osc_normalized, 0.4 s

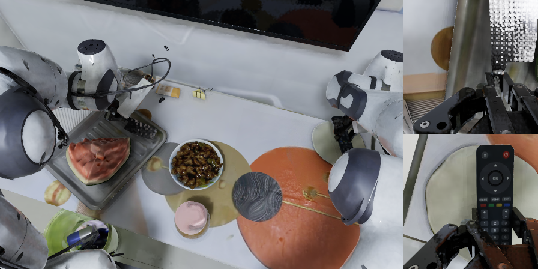R 643 -389 56, -17 -5 -98, -31 95 0, 42. L 522 373 67, 0 0 -100, -98 22 0, 16. Camera 78 -29 951, 45 12 -89, 25 -97 0

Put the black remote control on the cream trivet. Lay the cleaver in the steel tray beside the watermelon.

[0.009, -0.004, 0.004, 0.000, 0.000, 0.000, 0.94, -0.018, 0.065, -0.016, 0.004, 0.006, -0.009, 1.00]
